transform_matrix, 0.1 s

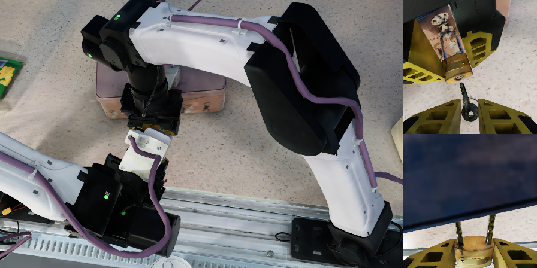R 152 51 63, -17 -4 -99, 1 -100 4, 28. L 99 50 70, 80 -16 -57, -29 -95 -14, 14. Camera -135 -67 712, 41 5 -91, 13 -99 0
right matrix: 0.986 0.005 -0.165 0.152 -0.002 -0.999 -0.044 0.051 -0.165 0.044 -0.985 0.063; gripper: 0.028
left matrix: 0.520 -0.289 0.804 0.099 -0.281 -0.946 -0.159 0.050 0.806 -0.143 -0.574 0.070; gripper: 0.014

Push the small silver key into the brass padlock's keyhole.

right matrix: 0.986 0.005 -0.166 0.152 -0.002 -0.999 -0.045 0.051 -0.166 0.045 -0.985 0.063; gripper: 0.010
left matrix: 0.524 -0.283 0.803 0.101 -0.283 -0.948 -0.149 0.050 0.803 -0.149 -0.577 0.069; gripper: 0.007
